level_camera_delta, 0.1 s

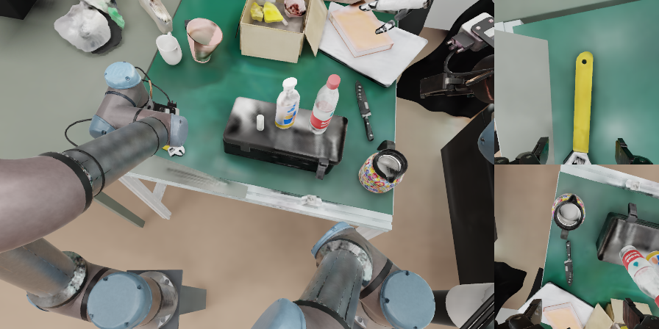R 379 473 368, 0 87 49, -100 -1 1, 87. L -315 854 485, 0 100 -1, 45 1 89, 74. Camera 911, -2 91 41, 100 2 0

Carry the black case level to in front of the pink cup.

L500500501500500500501
